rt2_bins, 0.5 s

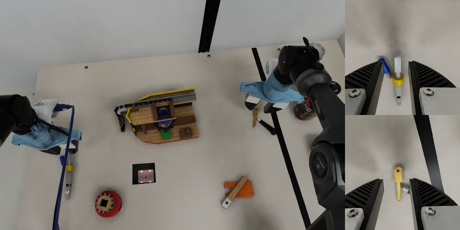R 394 -335 44, 1 0 -100, -33 -95 0, 35. L 324 244 52, -6 -4 -100, -5 -100 4, 32. Camera 121 -39 710, 38 -4 -92, -11 -99 0

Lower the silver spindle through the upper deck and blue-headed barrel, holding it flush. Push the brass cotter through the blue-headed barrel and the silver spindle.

0 126 128 114 128 128 128 177 128 125 114 133 141 128 204
